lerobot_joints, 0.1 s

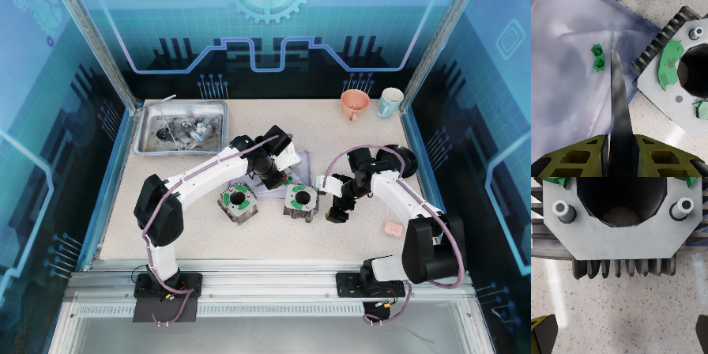R joints 9 80 50 -50 -23 -67, 241 -198 91, 9 42 -90, 98 -19 1, 92. L joints -47 107 94 -54 3 11, 295 -27 155, 23 -31 -92, -86 -51 -4, 17. Camera -169 2 960, 50 1 -86, 0 -100 -1
{"right_j1.pos": 9.5, "right_j2.pos": 79.6, "right_j3.pos": 50.2, "right_j4.pos": -50.4, "right_j5.pos": -23.3, "right_j6.pos": -67.4, "right_grip.pos": 99, "left_j1.pos": -47.3, "left_j2.pos": 107.3, "left_j3.pos": 93.8, "left_j4.pos": -53.6, "left_j5.pos": 2.8, "left_j6.pos": 11.4, "left_grip.pos": 18}

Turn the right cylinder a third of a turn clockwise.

{"right_j1.pos": 9.6, "right_j2.pos": 79.6, "right_j3.pos": 50.1, "right_j4.pos": -50.1, "right_j5.pos": -27.3, "right_j6.pos": -67.4, "right_grip.pos": 100, "left_j1.pos": -47.3, "left_j2.pos": 107.3, "left_j3.pos": 93.8, "left_j4.pos": -53.6, "left_j5.pos": 2.8, "left_j6.pos": 11.4, "left_grip.pos": 0}
